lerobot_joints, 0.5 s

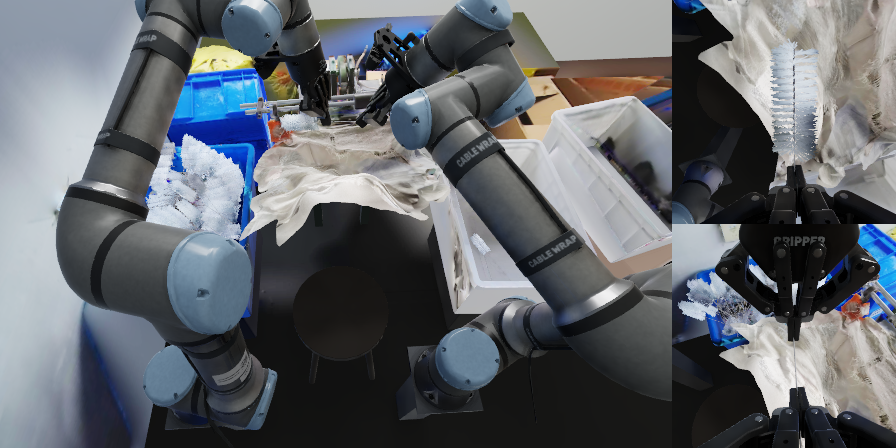R joints -63 -74 -96 -73 113 -38, 432 -111 469, 20 54 -82, 94 -34 1, 4. L joints -106 -100 -61 -111 75 -86, 460 -33 452, -9 -25 -97, 94 -34 0, 3. Camera -174 -28 994, 55 -2 -83, -5 -100 -1
{"right_j1.pos": -62.6, "right_j2.pos": -74.3, "right_j3.pos": -95.6, "right_j4.pos": -73.0, "right_j5.pos": 112.8, "right_j6.pos": -37.6, "right_grip.pos": 4, "left_j1.pos": -105.7, "left_j2.pos": -99.8, "left_j3.pos": -60.7, "left_j4.pos": -111.0, "left_j5.pos": 75.0, "left_j6.pos": -86.0, "left_grip.pos": 4}

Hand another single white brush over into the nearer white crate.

{"right_j1.pos": -62.6, "right_j2.pos": -74.3, "right_j3.pos": -95.7, "right_j4.pos": -72.8, "right_j5.pos": 112.8, "right_j6.pos": -37.6, "right_grip.pos": 0, "left_j1.pos": -105.7, "left_j2.pos": -99.6, "left_j3.pos": -60.6, "left_j4.pos": -110.8, "left_j5.pos": 75.0, "left_j6.pos": -86.0, "left_grip.pos": 17}
